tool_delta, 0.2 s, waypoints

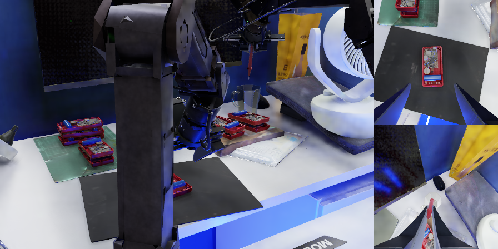R 194 194 1159, 7 60 80, 100 0 -9, 9. L -19 350 718, -29 86 43, 84 1 55, 87. Camera 427, 0 35 94, 100 1 0

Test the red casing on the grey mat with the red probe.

R474499526500495500491 L502498507501501500501
